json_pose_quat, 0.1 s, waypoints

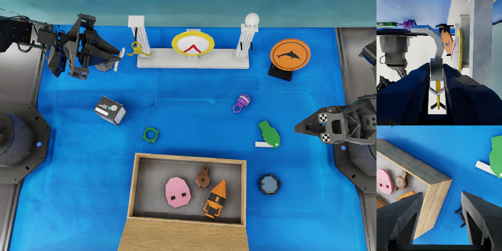R 6 -223 205, 14 60 -79, 28 -79 -55, 37. L 215 192 98, 1 -88 -48, 100 1 0, 11. Camera -137 -2 687, 28 1 -96, 2 -100 -1
{"right": {"position": [0.006, -0.223, 0.205], "rotation": [0.307, -0.939, -0.114, -0.110], "gripper": 0.037}, "left": {"position": [0.215, 0.192, 0.098], "rotation": [0.364, 0.605, 0.611, -0.359], "gripper": 0.011}}

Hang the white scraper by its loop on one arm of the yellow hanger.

{"right": {"position": [0.007, -0.222, 0.205], "rotation": [0.306, -0.939, -0.116, -0.106]}, "left": {"position": [0.217, 0.186, 0.095], "rotation": [0.374, 0.601, 0.603, -0.367], "gripper": 0.000}}
